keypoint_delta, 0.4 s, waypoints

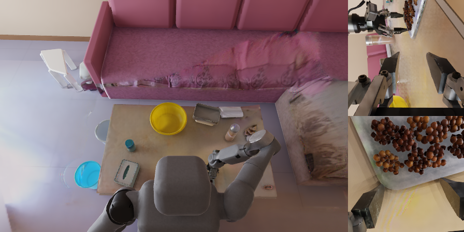R 275 1514 370, 0 100 0, -98 0 18, 73. L -14 1430 207, 83 29 48, -25 96 -14, 36. Camera 1523, 1 87 49, 100 -1 0

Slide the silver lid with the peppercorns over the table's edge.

R502493502496500501505501499 L542532476508478506499485502
